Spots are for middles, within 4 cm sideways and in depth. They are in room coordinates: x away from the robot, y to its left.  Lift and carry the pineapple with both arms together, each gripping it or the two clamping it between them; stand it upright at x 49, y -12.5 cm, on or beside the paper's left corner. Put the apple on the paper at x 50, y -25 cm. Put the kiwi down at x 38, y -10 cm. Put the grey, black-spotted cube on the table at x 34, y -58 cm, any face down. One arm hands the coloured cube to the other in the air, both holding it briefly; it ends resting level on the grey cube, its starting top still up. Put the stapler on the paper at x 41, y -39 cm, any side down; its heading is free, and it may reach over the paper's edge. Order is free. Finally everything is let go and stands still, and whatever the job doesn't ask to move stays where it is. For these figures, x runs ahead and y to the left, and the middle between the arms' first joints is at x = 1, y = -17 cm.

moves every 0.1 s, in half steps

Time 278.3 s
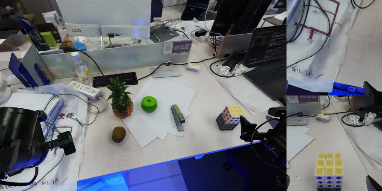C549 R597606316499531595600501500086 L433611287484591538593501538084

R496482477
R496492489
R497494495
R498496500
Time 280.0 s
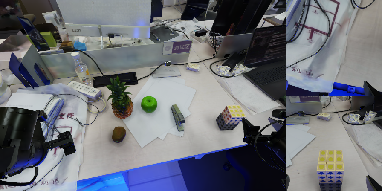C549 R596605314498532595600502501086 L433611287484591538593501538084

R500494500
R502494500
R500494500
R498494502
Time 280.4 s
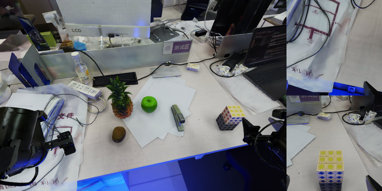C549 R596605314498532595600502501086 L433611287484591538593501538084

R500494502
R502494500
R500494500
done
